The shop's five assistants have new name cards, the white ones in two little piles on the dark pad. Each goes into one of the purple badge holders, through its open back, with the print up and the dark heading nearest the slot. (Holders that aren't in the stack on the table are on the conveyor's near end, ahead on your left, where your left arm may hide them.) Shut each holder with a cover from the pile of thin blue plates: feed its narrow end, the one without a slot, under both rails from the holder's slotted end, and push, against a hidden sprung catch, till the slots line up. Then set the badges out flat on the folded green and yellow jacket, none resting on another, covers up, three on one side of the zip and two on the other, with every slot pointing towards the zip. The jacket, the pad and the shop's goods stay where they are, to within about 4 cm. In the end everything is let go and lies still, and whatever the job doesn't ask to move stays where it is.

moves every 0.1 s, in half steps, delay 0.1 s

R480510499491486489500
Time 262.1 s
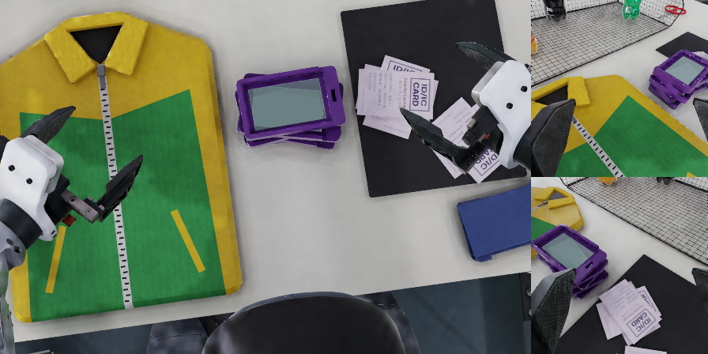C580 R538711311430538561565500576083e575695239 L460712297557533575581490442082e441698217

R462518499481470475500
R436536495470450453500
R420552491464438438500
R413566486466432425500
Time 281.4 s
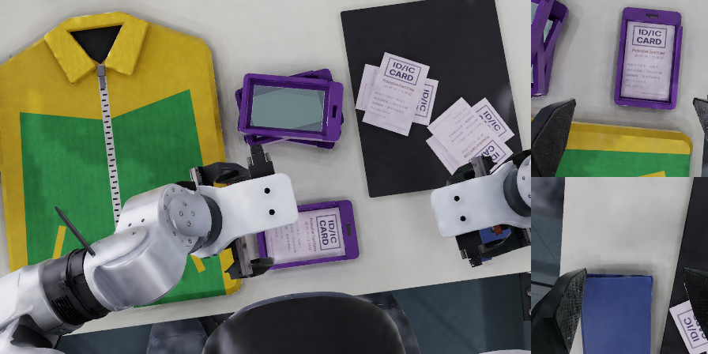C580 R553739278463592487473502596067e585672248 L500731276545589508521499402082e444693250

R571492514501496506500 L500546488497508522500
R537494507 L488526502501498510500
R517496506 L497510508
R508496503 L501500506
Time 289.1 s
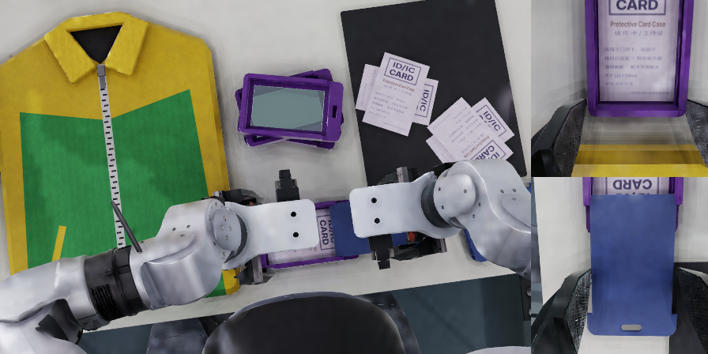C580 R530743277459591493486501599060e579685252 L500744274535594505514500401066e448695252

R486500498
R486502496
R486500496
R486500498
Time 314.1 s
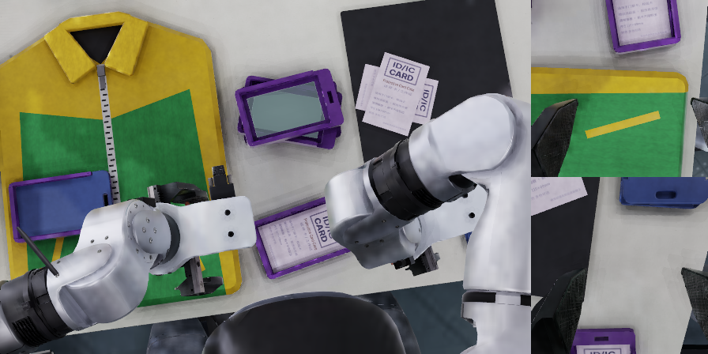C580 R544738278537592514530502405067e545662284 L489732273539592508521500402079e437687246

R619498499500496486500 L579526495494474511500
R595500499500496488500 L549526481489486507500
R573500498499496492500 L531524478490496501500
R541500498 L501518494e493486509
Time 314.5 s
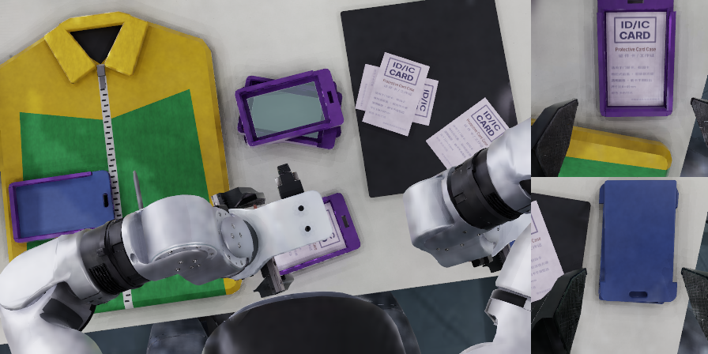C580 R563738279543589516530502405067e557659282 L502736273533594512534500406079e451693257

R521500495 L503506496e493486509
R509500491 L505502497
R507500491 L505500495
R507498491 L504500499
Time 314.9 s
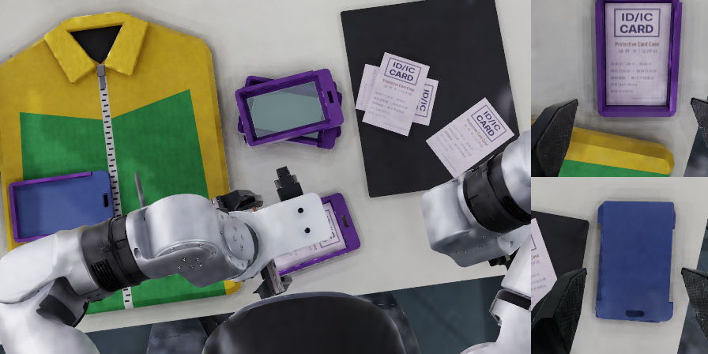C580 R566738280543589516532502405067e559659281 L502738273532594512534500406079e450691257

R507498491 L504498499
R507500493 L504498499
R505500497 L502498498
hold
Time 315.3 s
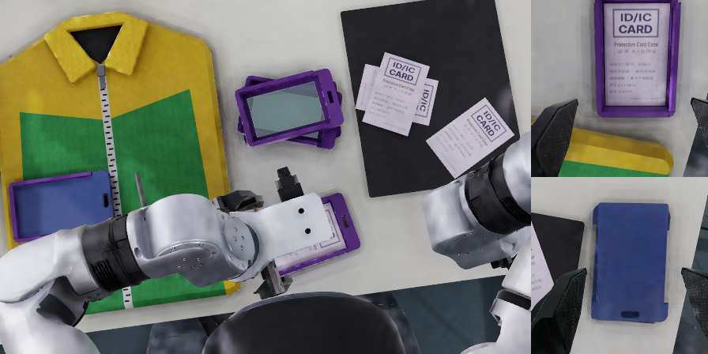C580 R566738279544589516532501405067e559659281 L502738272532594512534500406079e450691257

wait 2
R502508500500502500500
R502516500
R502520500500504498500
R497514504
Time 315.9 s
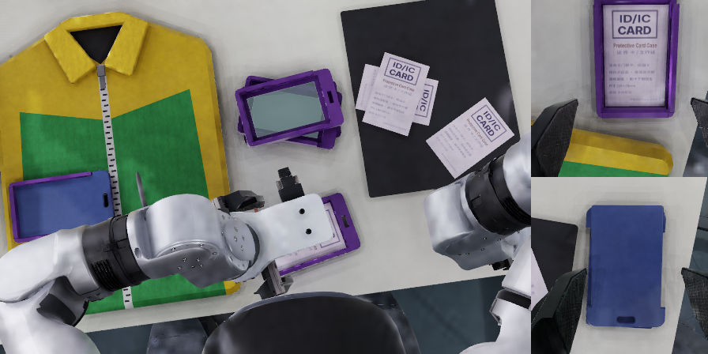C580 R568739278545588514530500405067e559660281 L502738272532594512534500406079e450691258

R495512505
R498514502
R496516501
R495514503
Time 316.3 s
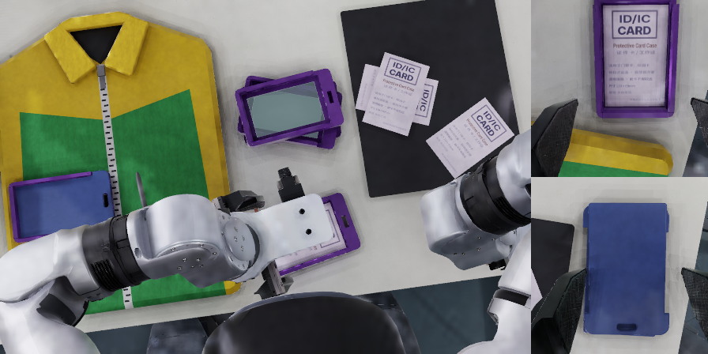C580 R568742278546588514530500405067e558662281 L502738272532594512534500406079e450691258

R495508505
R495504503e489498505
R495502503e489496505
hold
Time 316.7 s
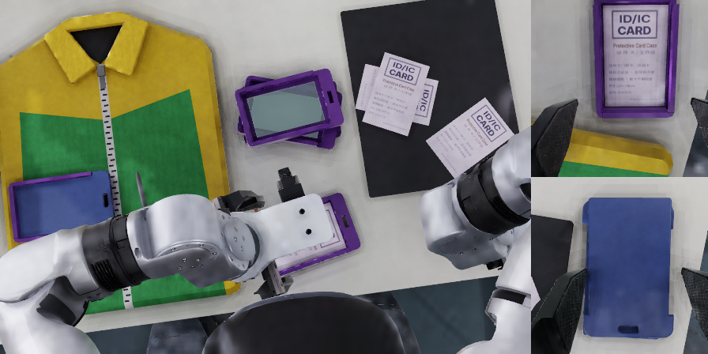C580 R567743279545588515530500405067e558663281 L502738272532594512534500406079e450691258

hold
hold
hold
hold
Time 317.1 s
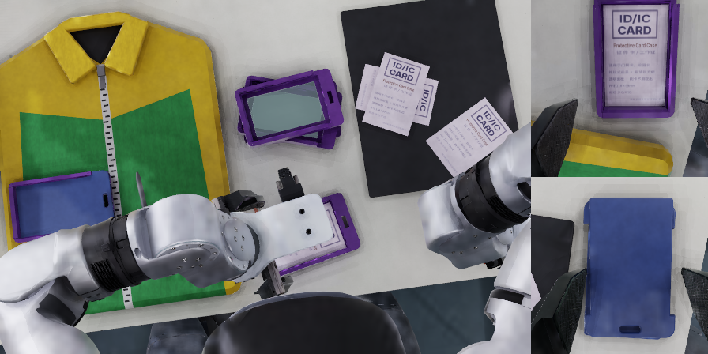C580 R567743279545588514530500405067e557663282 L502738272532594512534500406079e450691258

hold
hold
hold
R498502502
hold
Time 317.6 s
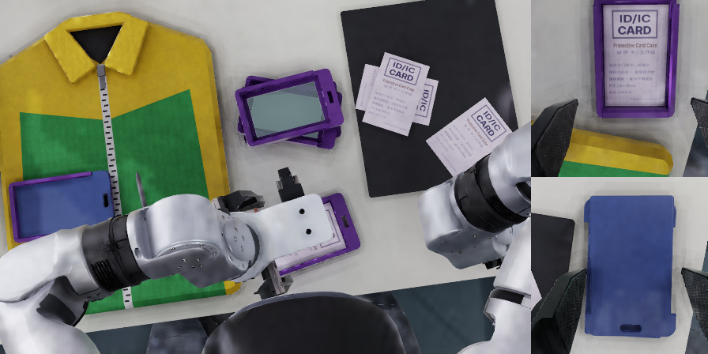C580 R567743279545588514530501405067e557663282 L502738272532594512534500406079e450691258

R500502500500502500480
R500500498498502500480
R500500498498502500489
R500500498500500500489
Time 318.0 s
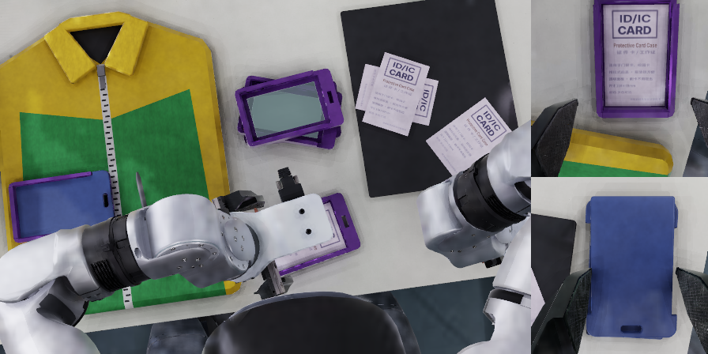C580 R567743279545588514530501404059e557663282 L502738272532594512534500406079e450691258

R500500500500500500489
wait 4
R500488500 L493510495
R500476500 L483520492500498500500
R494480499500520500490 L485526492
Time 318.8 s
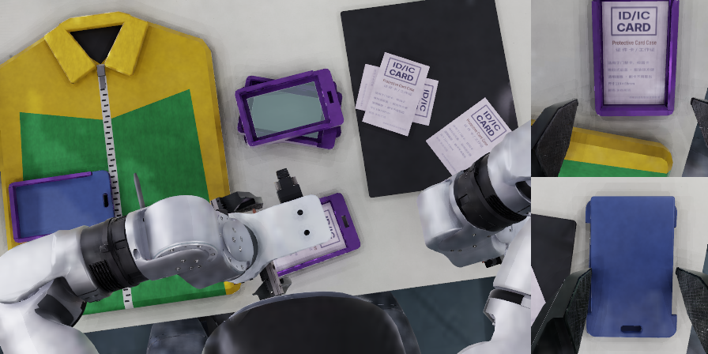C580 R567742279545588515529501404059e557662282 L501739272532594511534500406079e449691257

R489490494498542500490 L493526493
R476498497500574500490 L499524496e492490503
R468500500502596500490 L498524500e495490505
R462500501502608502490 L500516498
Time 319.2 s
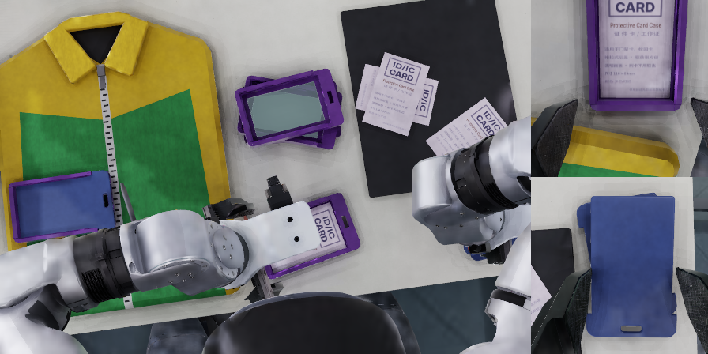C580 R565740279547588500500500400059e557660282 L499743271532594512534500406079e447690256

R458500500500610502490 L502508498
R458500500500610502490 L500504500500498500472
R456500500502610502490 L500502500500500500472
R457500502502612502490 L500502500500500500485
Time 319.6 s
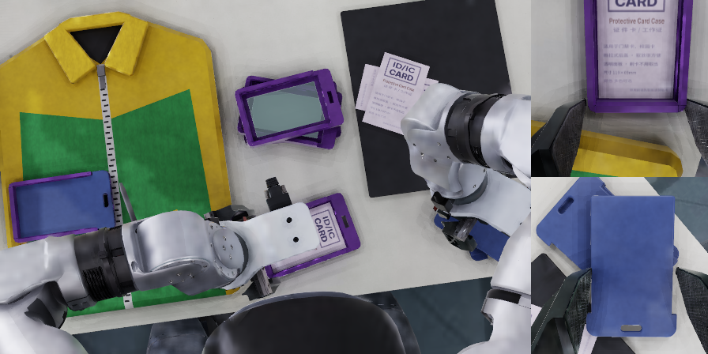C580 R559741278538588471439501421059e555663282 L499744271532594512535500406067e446689256

R455500504502610502490 L500502500500500500486
R457500506502610500490 L497502508500524500486
R459498504502610500490 L496502516500548500486
R459498506504612501490e547502480 L494502511500540502490
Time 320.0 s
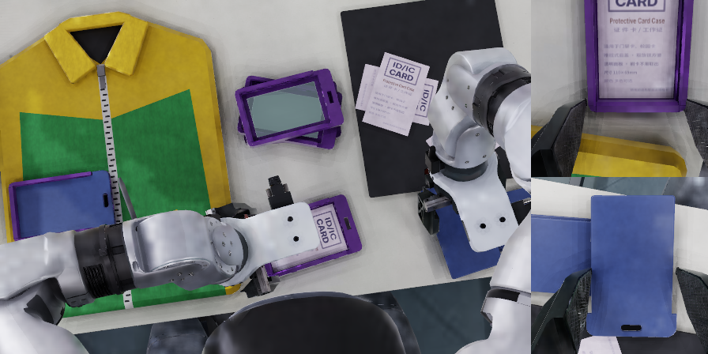C580 R552741277512588454403501476059e557665282 L499744272533594509527500404066e446687257

R460500509504612501490e558496472 L498506500500520500490
R454498508502612500490 L499504496
R448498509502610502490
R455498504500610500490
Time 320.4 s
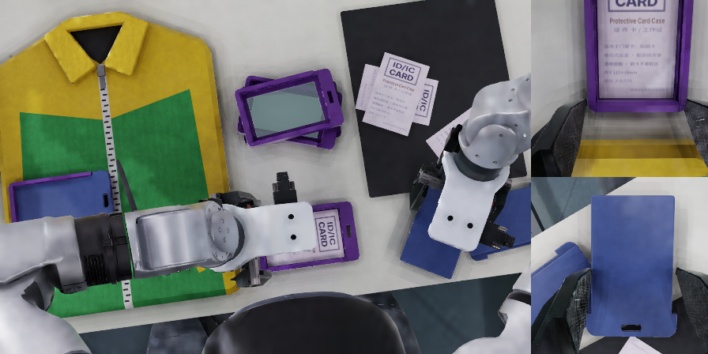C580 R547741277481589457410502543059e566664277 L499744273534594505514500401066e446683260

R459500504500608500490
R459500504500602500490e544486460
R463500503500598498490e538492461
R469498506502576498490
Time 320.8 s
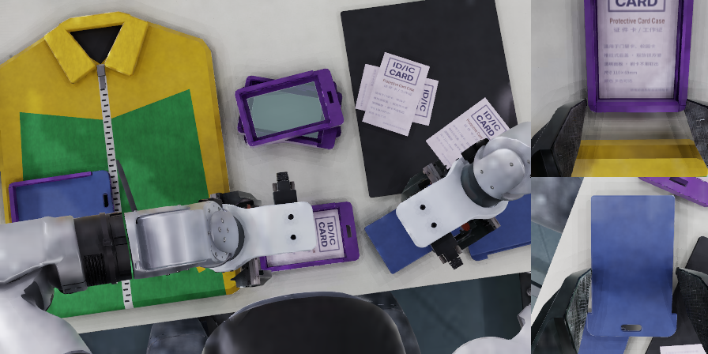C580 R541742276460589477455502589059e573661271 L499744273534594505514500401066e446683260

R471496506502554500490
R483498504500530502490
R491498505500514502490
R495498505
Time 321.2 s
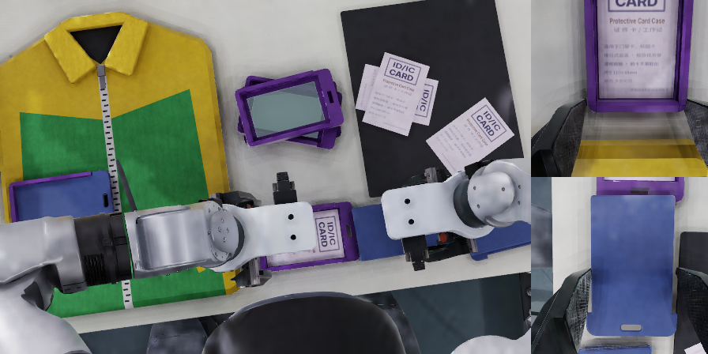C580 R537742276456589491484502599059e576660268 L499744273534594505514500401066e446683260

R495496503
R495496503
R495496503
R497498504
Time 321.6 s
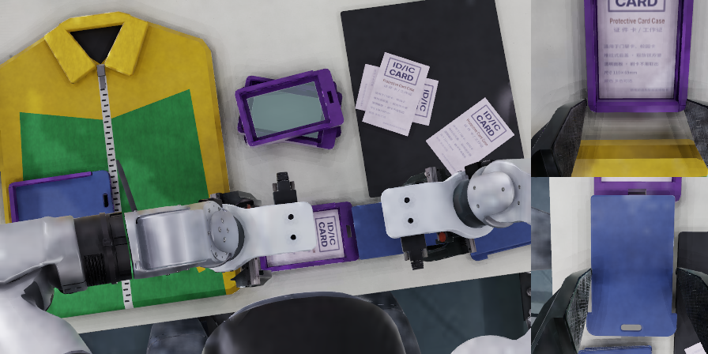C580 R537742277455589491485502599059e576660268 L499744273534594505514500401066e446683260

hold
hold
hold
R496504501502502498490
R492508501
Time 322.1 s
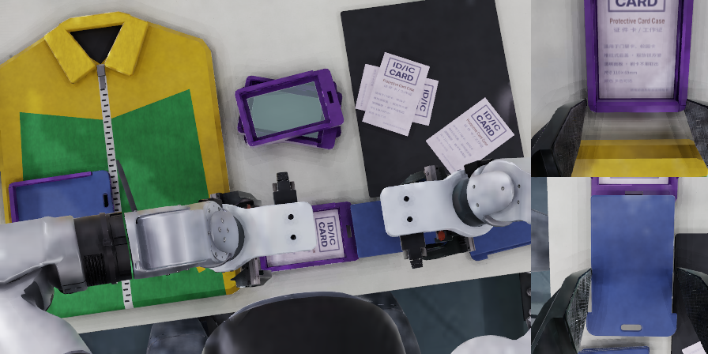C580 R536742277455589492485501599059e576660268 L499744273534594505514500401066e446683260

R490510499
R486508496
R484506498
R488504498
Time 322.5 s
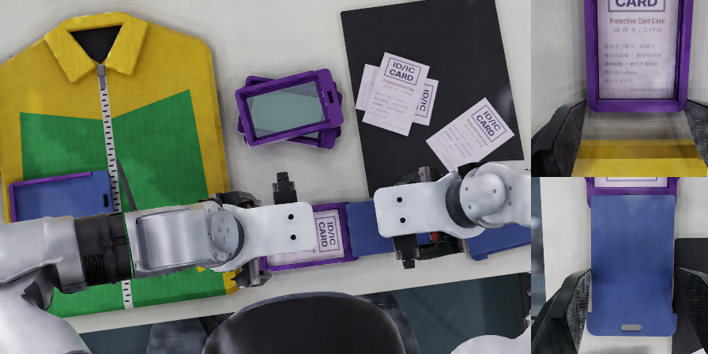C580 R535743277456589493486501599059e575661269 L499744273534594505514500401066e446683260

R486502496
R484500496
R486500496
R486500498
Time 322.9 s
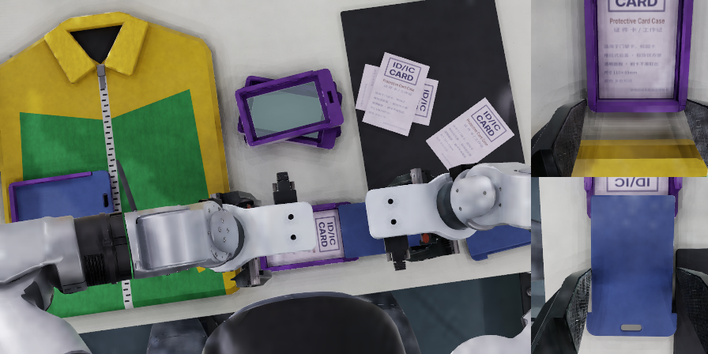C580 R533743277456589493487501599059e574662270 L499744273534594505514500401066e446683260

R482500499
R484500498
R484498500
R482498499
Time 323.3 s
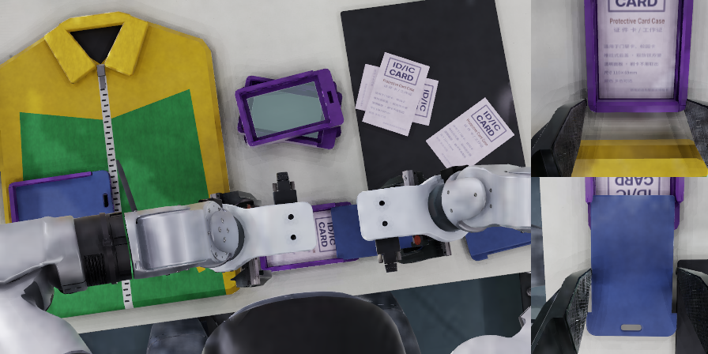C580 R531744276456589493487501599059e573662271 L499744273534594505514500401066e446683260

R482498499
R482498499
R482498499
R482498499
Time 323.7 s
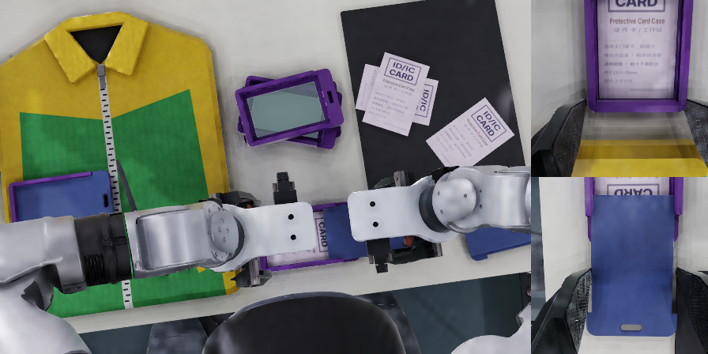C580 R528744276456589493487501599059e572663272 L499744273534594505514500401066e446683260

R484498500
R482498499502498502490
R482498499
R482498498
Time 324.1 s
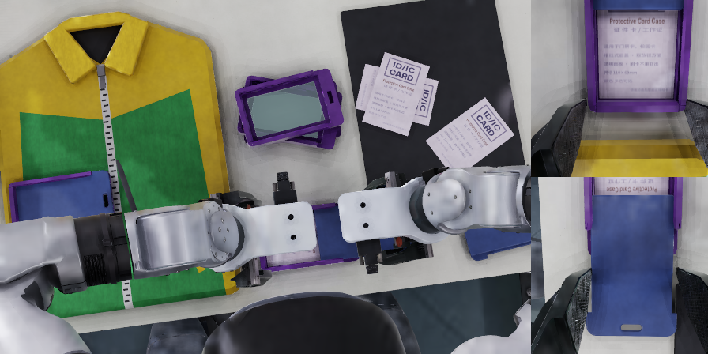C580 R526744276455589493487501599059e571663273 L499744273534594505514500401066e446683260

R480500497
R482498498
R488498498500500502514
R494498499500500502510
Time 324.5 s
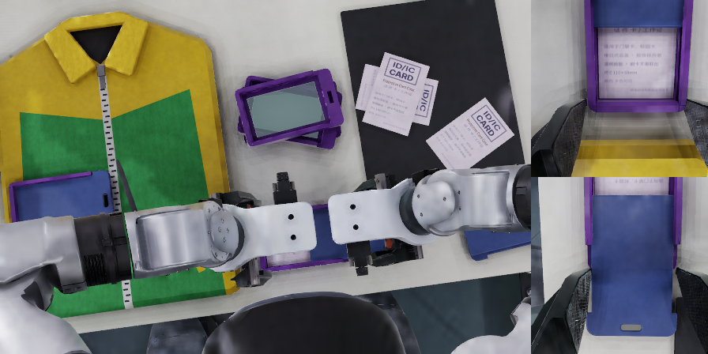C580 R524744275455589493487501599061e570664274 L499744273534594505514500401066e446683260

R494498501502498502505
R494498499
R496498499
R496498499
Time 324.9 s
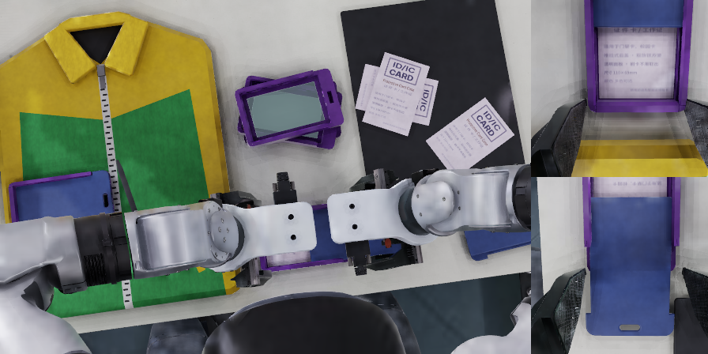C580 R523744275455589494487501599069e570664274 L499744273534594505514500401066e446683260

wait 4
R504494501501500490500
R508490501505500480500
R536494503502502482500
R564502503499502490500
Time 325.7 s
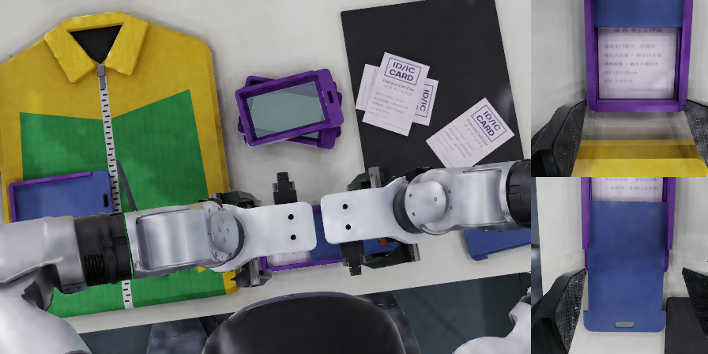C580 R524742276459591495486499599069e570662274 L499744273534594505514500401066e446683260

R582504507
R582506507
R558514502498498498468
R535524499498498498468
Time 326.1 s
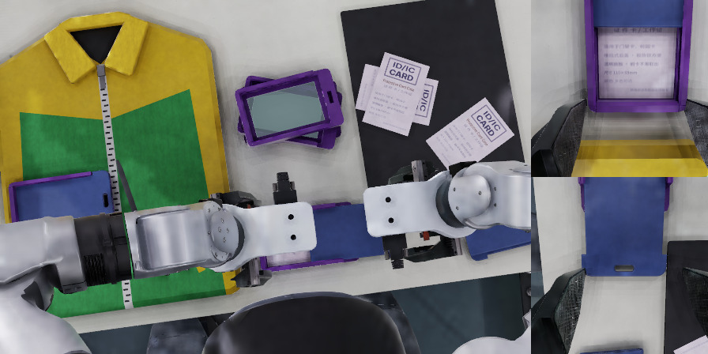C580 R535742278461592496487499599062e574660270 L499744273534594505514500401066e446683260

R515522496498500498481
R506514497
R494508497
R486506496
